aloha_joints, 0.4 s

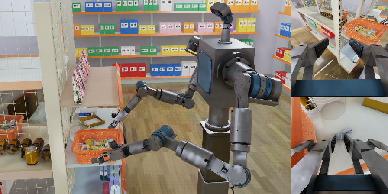R joints 116 -96 -93 -85 -14 72 26, 585 -268 21, 63 -12 -77, -34 -93 -14, 24. L joints -101 -57 124 -111 -41 39 8, 601 212 148, 61 -61 -50, -71 -71 0, 63. Torso joints 267. Base. Camera 525 1461 886, -10 -93 -34, -99 10 0
[-1.765, -0.996, 2.166, -1.932, -0.713, 0.688, 0.142, 0.67, 2.018, -1.683, -1.626, -1.477, -0.249, 1.261, 0.461, 0.26, 0.267, 0.000, 0.000, 0.000]

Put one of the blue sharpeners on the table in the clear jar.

[-1.765, -0.996, 2.166, -1.932, -0.713, 0.688, 0.142, 0.66, 2.025, -1.671, -1.639, -1.469, -0.250, 1.256, 0.480, 0.25, 0.267, 0.000, 0.000, 0.000]
